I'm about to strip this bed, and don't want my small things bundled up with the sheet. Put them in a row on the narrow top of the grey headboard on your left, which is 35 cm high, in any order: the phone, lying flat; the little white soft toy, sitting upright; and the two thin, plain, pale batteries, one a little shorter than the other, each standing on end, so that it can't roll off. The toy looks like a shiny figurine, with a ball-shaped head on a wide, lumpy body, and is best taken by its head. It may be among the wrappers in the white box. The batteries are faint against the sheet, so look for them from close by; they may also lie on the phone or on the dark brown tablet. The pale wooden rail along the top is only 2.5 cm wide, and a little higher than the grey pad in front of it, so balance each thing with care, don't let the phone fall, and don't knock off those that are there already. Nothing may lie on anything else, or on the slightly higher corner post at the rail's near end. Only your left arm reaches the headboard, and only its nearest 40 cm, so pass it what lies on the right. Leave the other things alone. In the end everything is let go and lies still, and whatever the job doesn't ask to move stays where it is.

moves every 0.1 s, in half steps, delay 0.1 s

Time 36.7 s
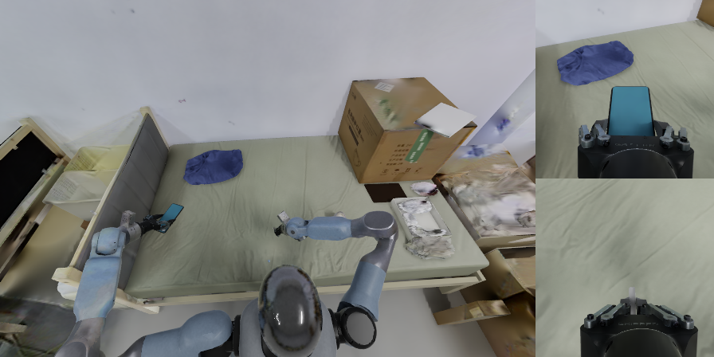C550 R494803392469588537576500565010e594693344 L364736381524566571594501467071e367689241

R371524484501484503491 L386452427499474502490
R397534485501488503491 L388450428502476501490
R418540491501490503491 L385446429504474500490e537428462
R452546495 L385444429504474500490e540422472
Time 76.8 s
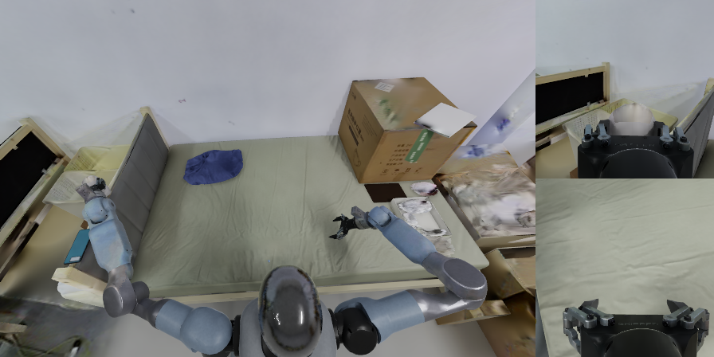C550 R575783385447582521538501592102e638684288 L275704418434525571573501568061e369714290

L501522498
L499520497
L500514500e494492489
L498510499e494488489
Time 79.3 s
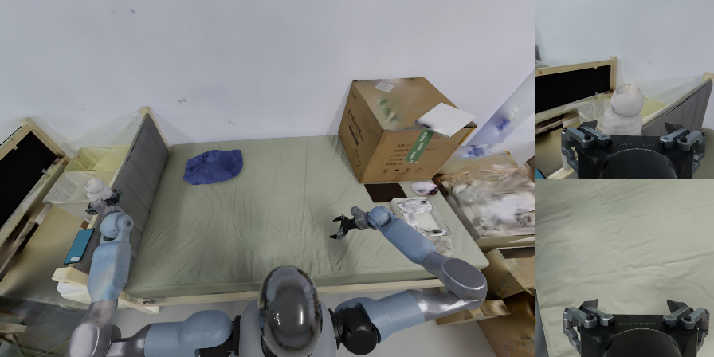C550 R575783385447582521538501592102e638684288 L302705392428529563566499575102e363701255

L571544409489480495500
L559538417491482496500
L542532442494488495500
L528518460495492497500
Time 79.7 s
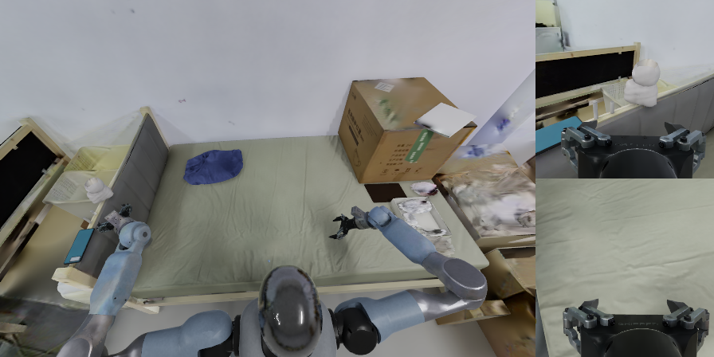C550 R575783385447582521538501592102e638684288 L313713376422536551555501583102e365693246

L513508482
L504500495
hold
hold
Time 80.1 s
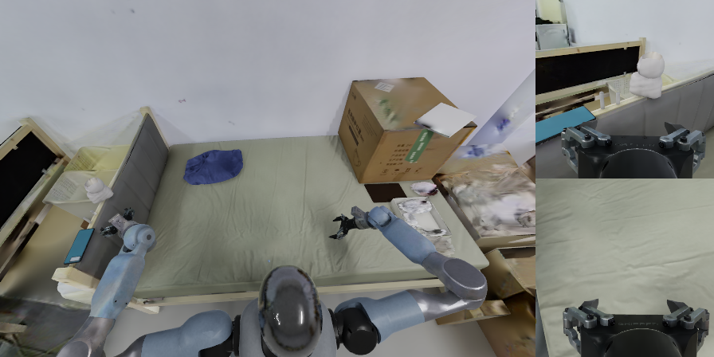C550 R575783385447582521538501592102e638684288 L315714373422537550554502584102e365691244

hold
hold
hold
hold
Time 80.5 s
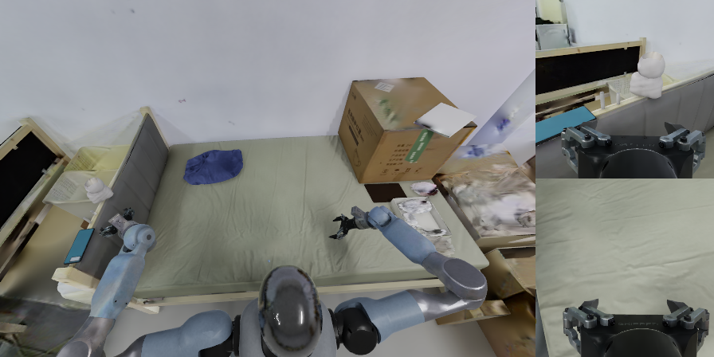C550 R575783385447582521538501592102e638684288 L315714373421537549554502584102e365691244

hold
hold
hold
hold
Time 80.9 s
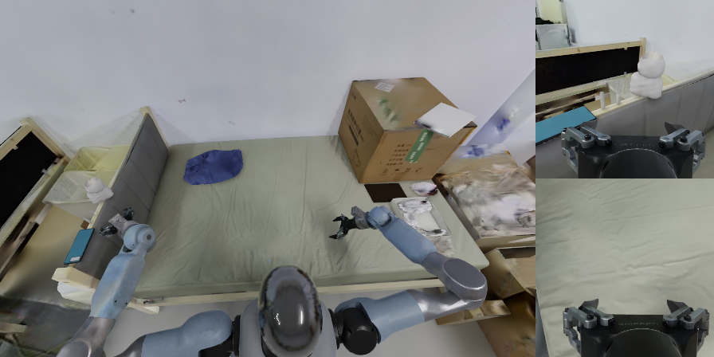C550 R575783385447582521538501592102e638684288 L315714373421537550554502584102e365691244

hold
hold
hold
hold
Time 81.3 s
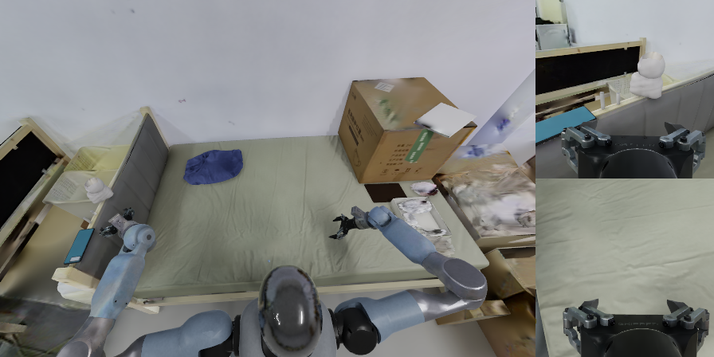C550 R575783385447582521538501592102e638684288 L315714373421537549554502584102e365691244

done
